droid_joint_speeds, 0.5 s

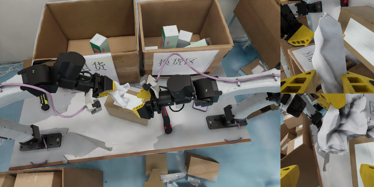R joints 86 81 67 -7 2 27, 40 -28 282, 11 92 -37, 87 -27 -41, 74. L joints -70 86 88 -42 16 105, 98 66 299, -1 -79 -61, 5 61 -79, 25. Camera -205 -24 865, 44 -3 -90, -11 -99 -2

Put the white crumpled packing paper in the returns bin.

[0.04, -0.07, -0.04, -0.12, 0.15, 0.43, 0.27, 0.11, -0.03, 0.27, -0.20, -0.07, -0.29, 0.76]
